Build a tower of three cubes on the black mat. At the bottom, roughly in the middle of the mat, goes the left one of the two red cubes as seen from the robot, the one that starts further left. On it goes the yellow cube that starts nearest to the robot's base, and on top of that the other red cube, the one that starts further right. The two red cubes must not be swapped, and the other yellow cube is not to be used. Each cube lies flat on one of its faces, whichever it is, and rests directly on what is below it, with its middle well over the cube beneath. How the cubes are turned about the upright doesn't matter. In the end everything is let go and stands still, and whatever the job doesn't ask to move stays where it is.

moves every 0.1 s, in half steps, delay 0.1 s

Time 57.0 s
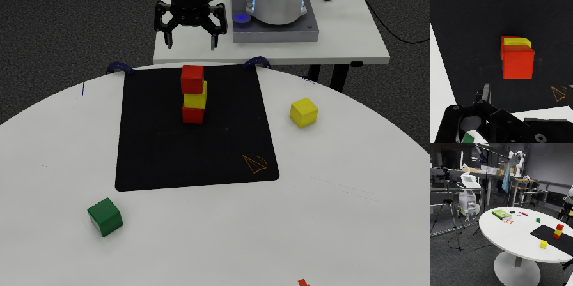C546 R484650460500600498600500491090e536524552

R499496512
R499494507
R501494502
R499494498
R501496497
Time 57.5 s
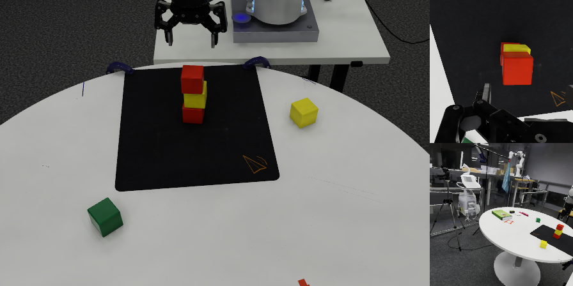C546 R484650462500600501600500491090e536524552

hold
hold
hold
hold
hold
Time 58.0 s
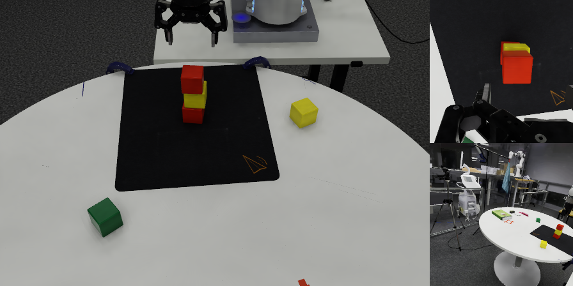C546 R484649462500600500600500491090e536524553

hold
hold
hold
hold
hold
